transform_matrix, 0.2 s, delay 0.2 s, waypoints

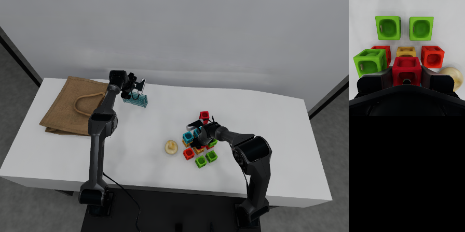R 312 -117 96, 12 8 -99, -53 85 0, 44. L 596 277 129, 38 -8 -92, 90 -21 38, 77. Camera -121 2 1101, 50 2 -86, 7 -100 2
right matrix: -0.838 -0.533 0.120 0.312 -0.527 0.846 0.077 -0.117 -0.142 0.001 -0.990 0.096; gripper: 0.044
left matrix: 0.224 0.899 0.376 0.596 0.975 -0.211 -0.076 0.277 0.011 0.384 -0.923 0.129; gripper: 0.077

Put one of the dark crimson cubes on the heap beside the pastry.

right matrix: -0.854 -0.506 0.119 0.311 -0.501 0.862 0.068 -0.119 -0.137 -0.001 -0.991 0.083; gripper: 0.028
left matrix: 0.220 0.899 0.378 0.596 0.975 -0.209 -0.069 0.277 0.017 0.384 -0.923 0.129; gripper: 0.078
